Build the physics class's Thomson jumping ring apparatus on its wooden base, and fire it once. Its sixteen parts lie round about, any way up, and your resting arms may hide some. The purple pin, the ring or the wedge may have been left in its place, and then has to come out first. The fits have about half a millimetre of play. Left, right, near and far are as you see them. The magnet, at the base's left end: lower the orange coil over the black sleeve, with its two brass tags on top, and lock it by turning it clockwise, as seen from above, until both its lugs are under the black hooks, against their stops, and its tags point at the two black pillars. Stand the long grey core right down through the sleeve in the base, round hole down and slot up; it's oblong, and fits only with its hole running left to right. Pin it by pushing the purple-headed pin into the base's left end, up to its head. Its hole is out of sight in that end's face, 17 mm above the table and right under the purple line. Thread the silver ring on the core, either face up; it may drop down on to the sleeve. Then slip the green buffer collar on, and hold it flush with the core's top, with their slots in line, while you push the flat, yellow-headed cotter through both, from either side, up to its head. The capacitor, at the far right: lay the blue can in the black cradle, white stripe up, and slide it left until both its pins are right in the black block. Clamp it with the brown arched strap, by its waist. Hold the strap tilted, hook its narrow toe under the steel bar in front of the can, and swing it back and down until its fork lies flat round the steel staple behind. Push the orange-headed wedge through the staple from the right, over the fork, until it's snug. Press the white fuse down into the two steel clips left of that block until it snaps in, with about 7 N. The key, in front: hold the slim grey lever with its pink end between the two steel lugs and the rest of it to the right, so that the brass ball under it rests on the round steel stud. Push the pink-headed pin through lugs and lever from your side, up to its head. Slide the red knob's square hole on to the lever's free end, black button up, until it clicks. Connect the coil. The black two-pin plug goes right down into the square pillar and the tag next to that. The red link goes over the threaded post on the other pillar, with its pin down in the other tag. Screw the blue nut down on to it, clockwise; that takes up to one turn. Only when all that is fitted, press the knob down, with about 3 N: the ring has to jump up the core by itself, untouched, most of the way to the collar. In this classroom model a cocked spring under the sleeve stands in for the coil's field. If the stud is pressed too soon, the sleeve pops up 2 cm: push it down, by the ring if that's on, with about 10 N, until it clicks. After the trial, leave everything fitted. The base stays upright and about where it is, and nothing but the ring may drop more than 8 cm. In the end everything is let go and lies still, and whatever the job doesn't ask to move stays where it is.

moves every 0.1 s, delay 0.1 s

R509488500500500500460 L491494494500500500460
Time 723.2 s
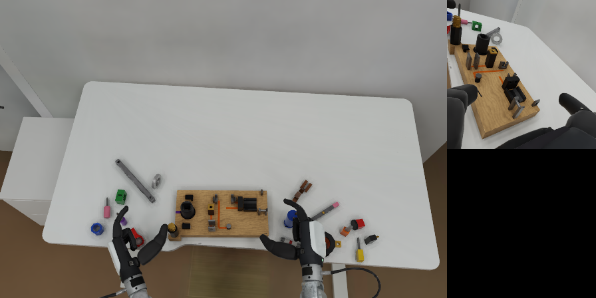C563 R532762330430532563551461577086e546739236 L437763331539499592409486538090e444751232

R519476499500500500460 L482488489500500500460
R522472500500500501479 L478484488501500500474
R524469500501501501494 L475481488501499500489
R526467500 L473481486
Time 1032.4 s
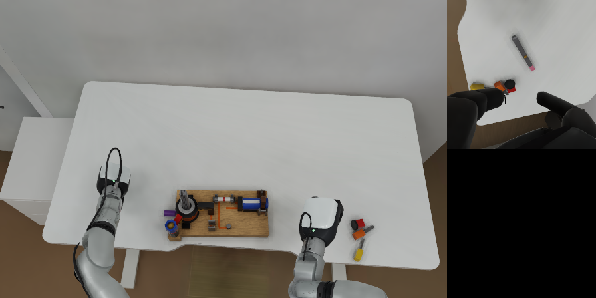C563 R559754329540587530493470595038e564702270 L412785359475597505512498599037e425712293

hold
R514502497503504502500
R529505494506509505500
R528503498507509506500
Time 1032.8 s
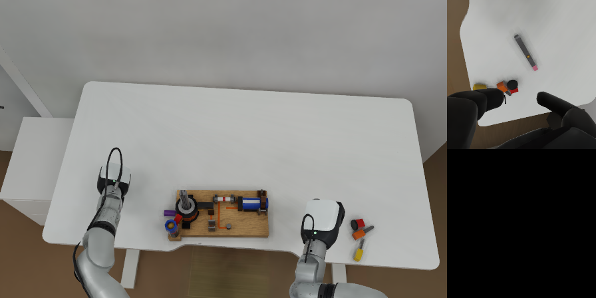C563 R564758325539588527498471596038e565704266 L412785359474596505513498599037e425712293

R526496504511511507500
R526496504512513508500
R529501498512517509500
R528500499513517509500
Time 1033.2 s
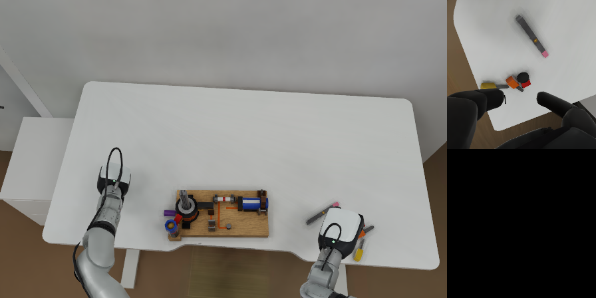C563 R574760323536588530517462591038e566709258 L412785359474596505513498599037e425712293

R526500498513518509500
R526501496512518508500
R523502496512518508500
R524503493511518508500
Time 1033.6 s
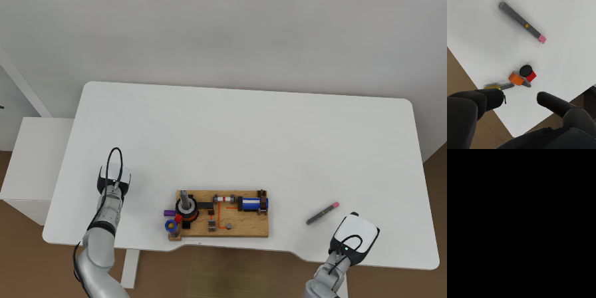C563 R582764321533588534544454577038e564719253 L412785359474596505513498599037e425712293

R522503493511518508500
R521503492511518508500
R519504493511517508500
R519505491511518508500
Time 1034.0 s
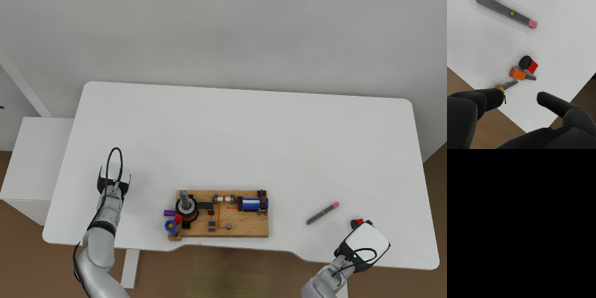C563 R588767318531587538564451559038e560727250 L412785359474596505513498599037e425712293

R517505492511518508500
R515506491510518508500
R514506490510517508500
R513505491510517508500
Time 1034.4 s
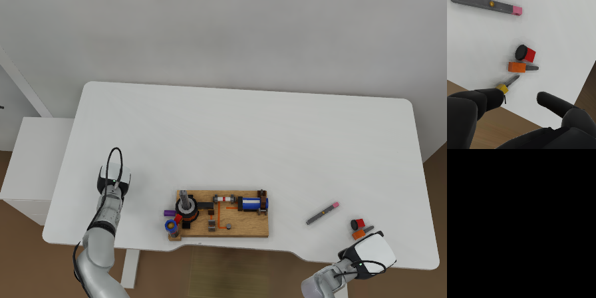C563 R591771314531586540579453540038e555734250 L412785359474596505513498599037e425712293

R511505492510517508500
R510506491510517509500
R508507490510517509500
R506506491510517508500e479516507
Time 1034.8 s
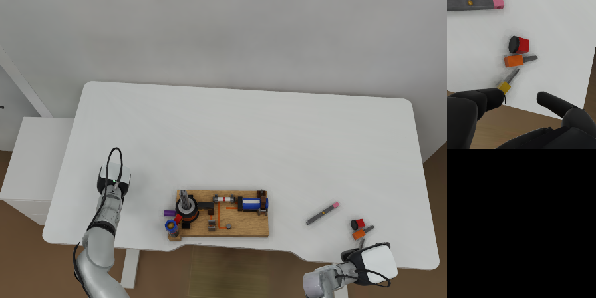C563 R594774311530585544590460516038e549740251 L412785359474596505513498599037e425712293

R503506492510517508500
R504505491510518507500
R502505491510517507500
R499505491509517507500
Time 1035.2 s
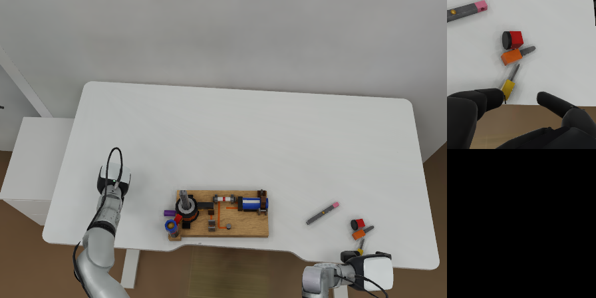C563 R593778308530583548595471490038e541745255 L412785359474596505513498599037e425712293

R493505491509517507500
R489505492509516507500
R491502495506510504500
R494500500505505501500
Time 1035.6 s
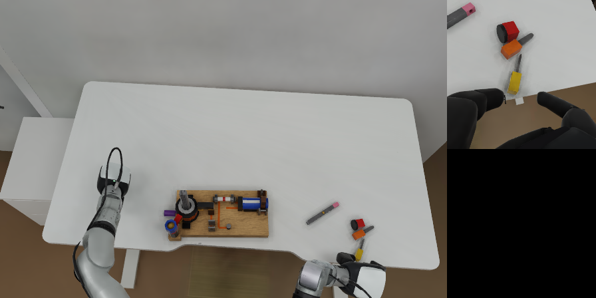C563 R590782305532582548593483468038e533747259 L412785359474596505513498599037e425712293

R493500504504502500500
R490502507504501500500
R492500508
R495501509
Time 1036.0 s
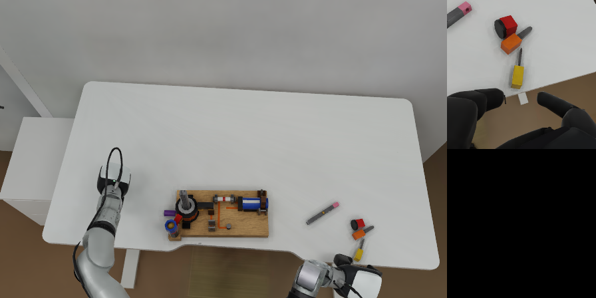C563 R588784304533581549592485463038e530748260 L412785359474596505513498599037e425712293

R497502510
R498503511502498499500
R498502511502498499500
R497500510502497499500
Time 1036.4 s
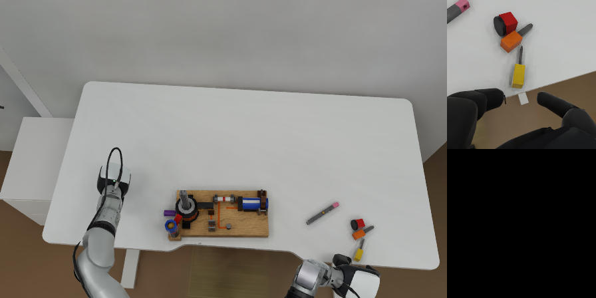C563 R589786304534581548591485462038e529748260 L412785359474596505513498599037e425712293

R496498509502497499500
R495496509502497499500
R495497508501497499500
R495496509501497499500
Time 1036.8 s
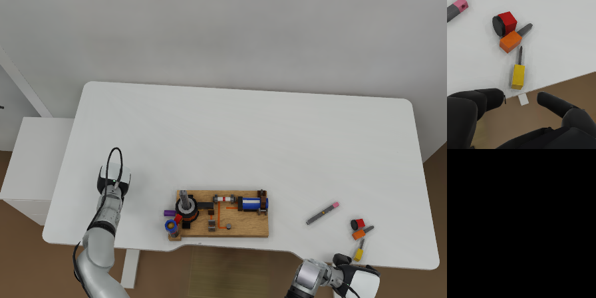C563 R589787304534581549591485462038e529748261 L412785359474596505513498599037e425712293

R496496509501497499500
R496496508501497499500
R497497506
R498498504
hold
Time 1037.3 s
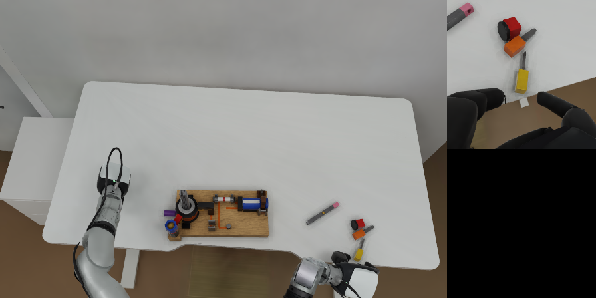C563 R588786306533580550592484464038e529748261 L412785359474596505513498599037e425712293

hold
hold
R503510505500499500500
R506520509501498500500
R505519508
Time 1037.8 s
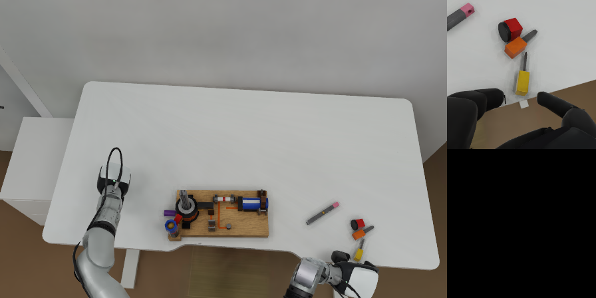C563 R589788308533580551593483466038e529748262 L412785359474596505513498599037e425712293

R505514508
R506509508
R505507505500501501483
R502504501500501501483
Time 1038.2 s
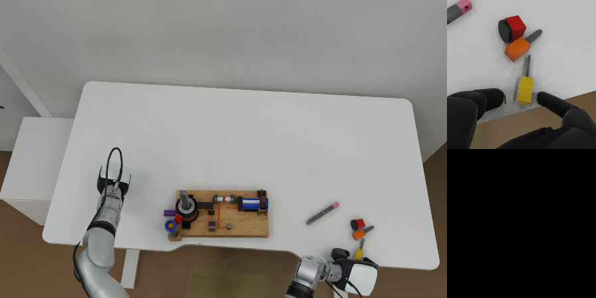C563 R590792311532580551593484467028e530747263 L412785359474596505513498599037e425712293

R501502499500501501494
hold
hold
hold
hold
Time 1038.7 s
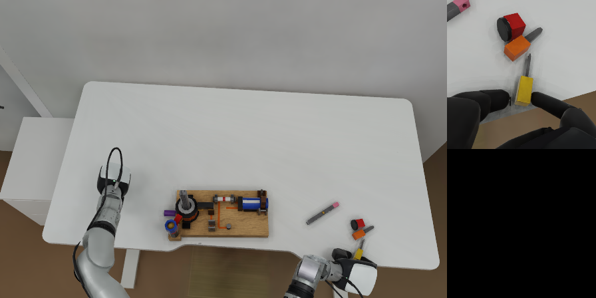C563 R590793311532580551593484466024e531747264 L412785359474596505513498599037e425712293

R501501501
R501503500
R500503500
hold
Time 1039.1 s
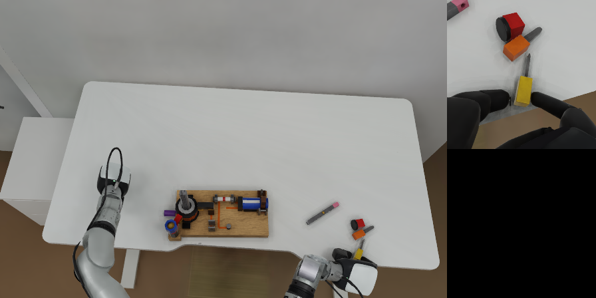C563 R591793311532579551593484466024e531747264 L412785359474596505513498599037e425712293

hold
hold
R499502499500500500478
R499502499499500500478
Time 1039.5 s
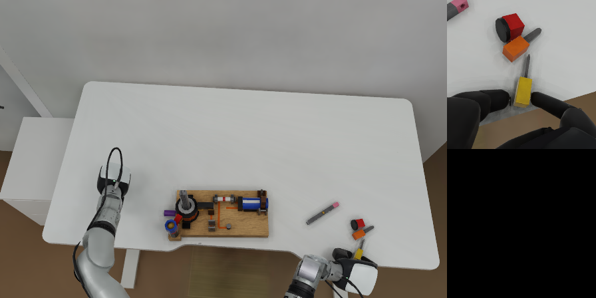C563 R591793311532580551593484466017e531747264 L412785359474596505513498599037e425712293

R499501500500500500490
R500501499500500500490
R500500499500500500490
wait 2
R500497500
R500495500
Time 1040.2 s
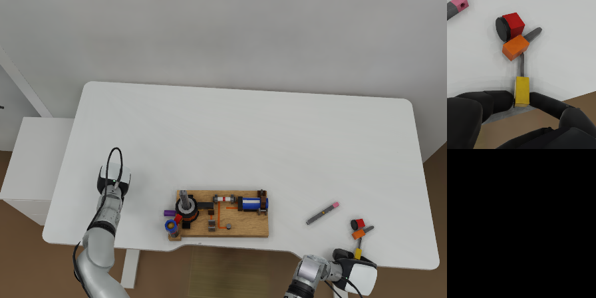C563 R590793311532580551593484466016e531747264 L412785359474596505513498599037e425712293

R500490500
R500485501
R501482501
R501481501
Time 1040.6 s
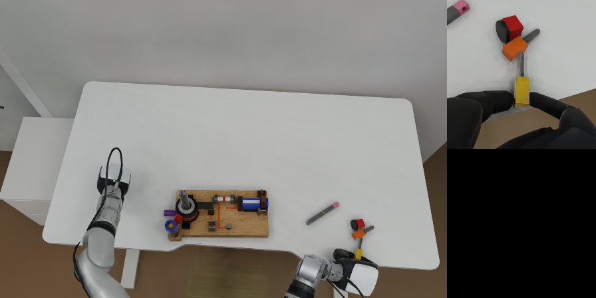C563 R590790310532580551593485465016e531747264 L412785359474596505513498599037e425712293

R502486501
R501492502
R502496502
R502497502
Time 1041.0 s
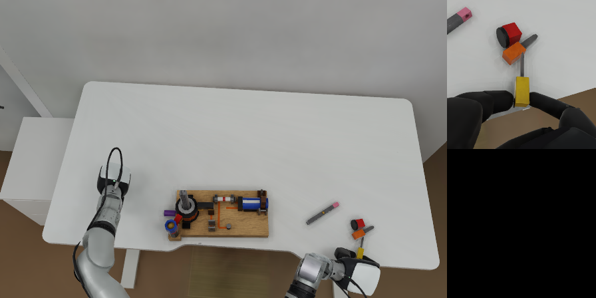C563 R590787310532580551593485465016e531747264 L412785359474596505513498599037e425712293

R501497502
R502497502
R501497502
R501497501
R501498501
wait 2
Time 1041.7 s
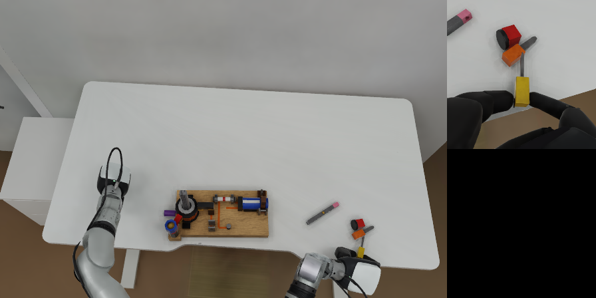C563 R590786310532579552593484466016e532747261 L412784359474597505512498599037e424709293

hold
R493487502502492499490 L510481501500499492490
R485473505505484499490 L519463503500497485490
R477467508506479499490 L530458500500497478490
R470469513507477500490 L539464498500498476490
R466475513506476501490 L541468496499499475490
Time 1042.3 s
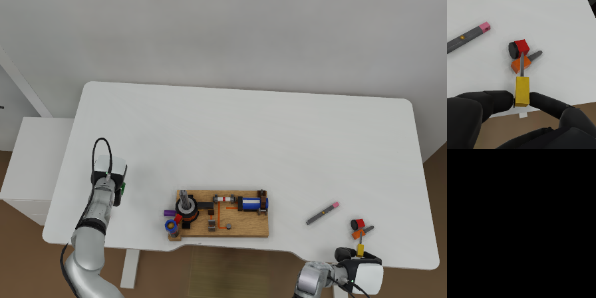C563 R586777312523576561597483485016e535747254 L416771360492600505507495600037e421704290

R466476511506477502490 L542468496500500475490
R466478511506477502490 L541467496500500475490
R465479510505478502490 L542467496501500475490
R464480509504478502490 L541468496501500475490
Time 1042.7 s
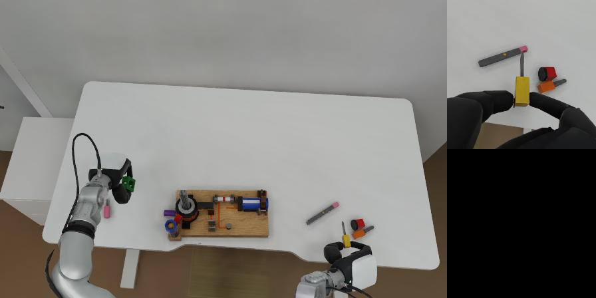C563 R575769315504572569598483512016e540745245 L426761358517598505502495600037e418699286

R463479509504478502490 L541468496501501475490
R476486505503486502490 L531477498501502482490
R476487505502486502490 L531478498501502483490
R473486506502484502490 L532475497501501481490
